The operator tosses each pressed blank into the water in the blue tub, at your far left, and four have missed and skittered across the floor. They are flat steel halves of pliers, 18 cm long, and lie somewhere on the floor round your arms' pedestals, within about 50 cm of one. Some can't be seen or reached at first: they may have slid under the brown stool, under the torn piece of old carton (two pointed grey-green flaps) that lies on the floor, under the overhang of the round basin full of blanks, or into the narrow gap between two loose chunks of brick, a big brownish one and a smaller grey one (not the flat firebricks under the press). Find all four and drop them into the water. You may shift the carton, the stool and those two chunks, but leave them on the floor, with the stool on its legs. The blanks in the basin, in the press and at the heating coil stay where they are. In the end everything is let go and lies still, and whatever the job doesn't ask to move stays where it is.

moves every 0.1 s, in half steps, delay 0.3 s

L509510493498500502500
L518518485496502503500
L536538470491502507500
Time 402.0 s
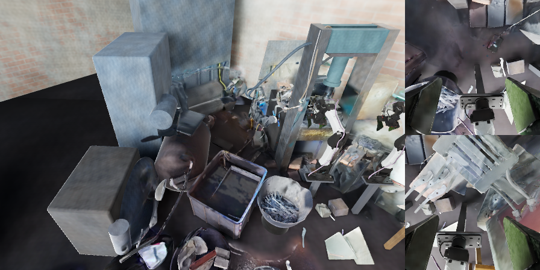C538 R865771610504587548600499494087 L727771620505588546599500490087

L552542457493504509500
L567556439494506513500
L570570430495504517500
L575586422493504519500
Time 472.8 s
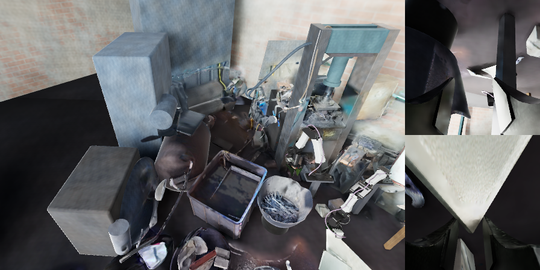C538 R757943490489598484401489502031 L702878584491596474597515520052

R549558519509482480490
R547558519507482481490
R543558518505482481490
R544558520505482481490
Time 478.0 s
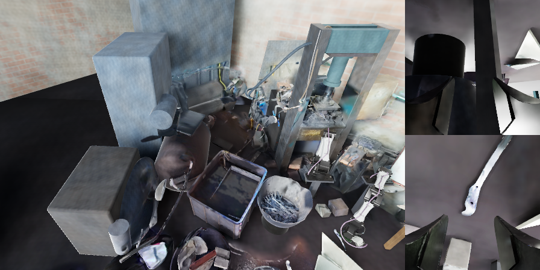C538 R791941476519598498411516458062 L739899568482594470576494435052

R563416306460460516500 L574562428486572472500
R569418309457462513500 L573560424484572474500
R560424327457468511500 L576556413482572474500
R552428338459472508500 L576552405482572476500
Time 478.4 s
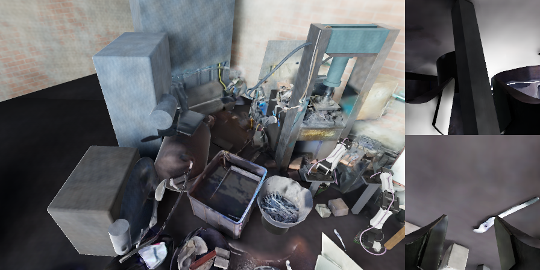C538 R811938464519598503426517435062 L750910556478594473536482409052

R534432351458480506500 L574550393482572478500
R520430355458486506500 L569548384482572478500
R503432360458492506500 L559550373485572480500
R491432364458496504500 L549550371485572480500
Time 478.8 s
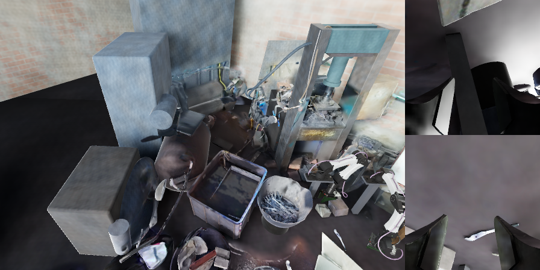C538 R825936456518598505438515423062 L763919542478595477488474404052

R484434369460498504500 L541552370489572479500
R480436372460500504500 L535550375493574479500
R482436371460500504500 L530546382498576476500
R482436371460500504500 L533544388504578471500
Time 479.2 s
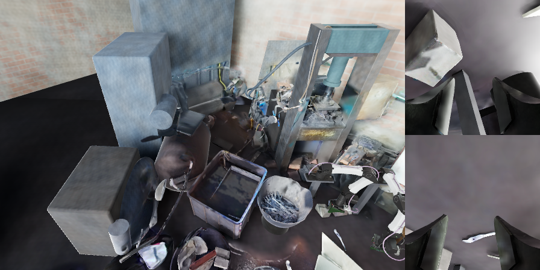C538 R827935454518598505441514421062 L776930516483596480440474424052

R481438377462500504500 L531538400507574469500
R486448397466500503500 L529536411511570468500
R493464426476500502500 L522538434512558472500
R499482458486500500500 L517544451512548476500
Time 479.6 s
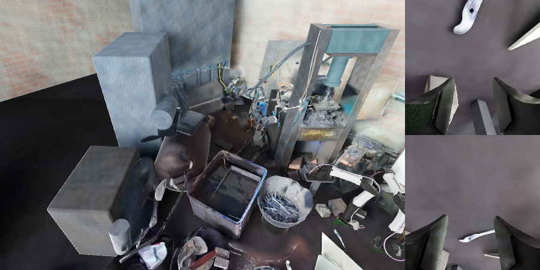C538 R826932448516599498440508420062 L782936495491598481415483451052

R504498485 L509560478512534484500
R506504499 L504572497512524488500
R504504501 L498568510511514494500
R502504502 L495558517510510496500
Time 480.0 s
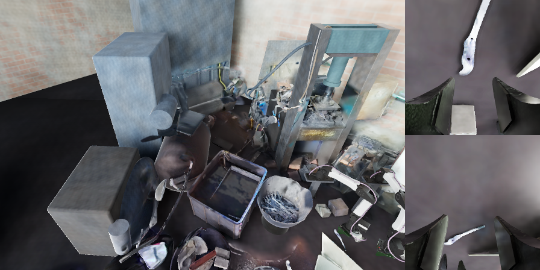C538 R824927438515598487440499420062 L786944481500599484403496476052

R501504504 L496532513506508497500
R501504504 L501514506504506497500
R501504506 L502504502503506495500
R501504506 L502502500501506496500
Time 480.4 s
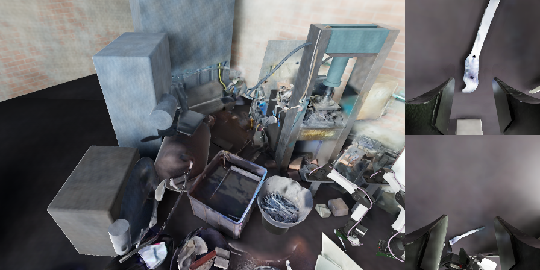C538 R825927438515598487440498420062 L785953483500599487402497479052

R501504506 L502502502501506496500
R501504506 L500502502502506498500
R501504506
R501504506
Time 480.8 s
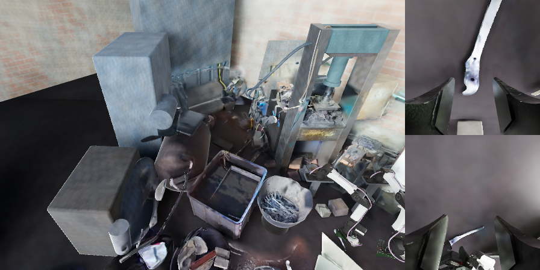C538 R825927438515598487440498420062 L785953483501599487402498479052

R501504506
R501504506
R501504506
R501504506
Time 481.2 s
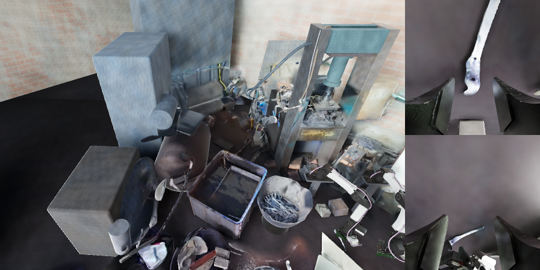C538 R825927438515598487440498420062 L785953483501599488402499481052

R499504506
R501504506
R499504506 L500506500502500500507
R499504504 L502512500504500501507
R501504504 L502518502504500501505
R501504504 L499518504
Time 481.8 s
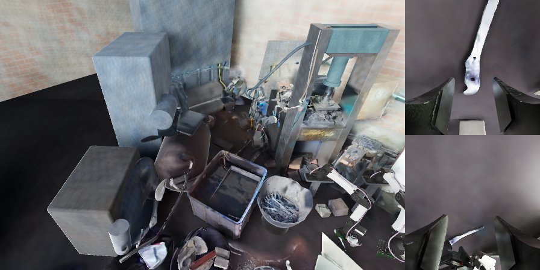C538 R825927438515598487440498420062 L785953483501599488402499482055

R501504504 L495512507
R499502504 L495510507
R501504504 L497510505
R501504504 L498508502
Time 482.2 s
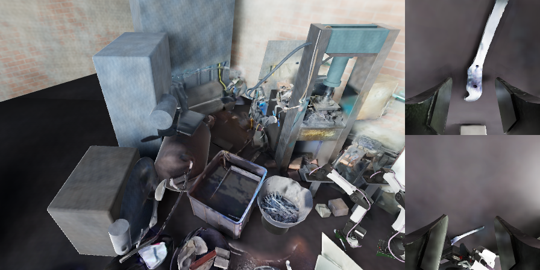C538 R825927438515598487440498420062 L786956483501599489402499482059

R501504504 L498512502
R501502504 L498514502
L498518502
L498518502
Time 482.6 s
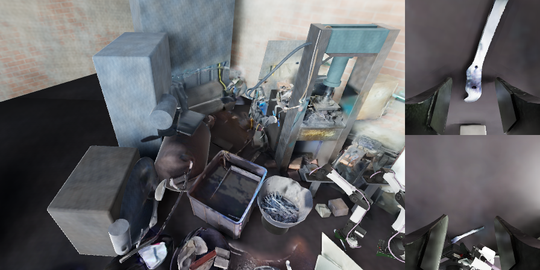C538 R825927438515598487440499420062 L786957483501600491402499482059

L499520504
L499520504
L499520504
L499520504
